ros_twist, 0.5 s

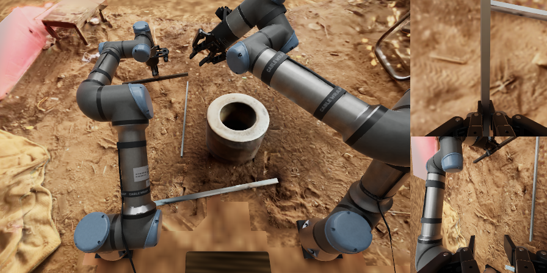R 543 73 442, 1 71 -71, 0 -71 -71, 44. L 846 327 75, 0 -4 -100, -98 -18 1, 11. Camera -91 35 941, 52 1 -85, 0 -100 -1

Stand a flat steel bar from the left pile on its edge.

right_twist: {linear: {x: 0.000, y: 0.000, z: 0.000}, angular: {x: 0.00, y: 0.00, z: 0.00}}
right_gripper: {position: 0.044}
left_twist: {linear: {x: 0.001, y: 0.003, z: -0.004}, angular: {x: 0.01, y: 0.00, z: -0.02}}
left_gripper: {position: 0.000}
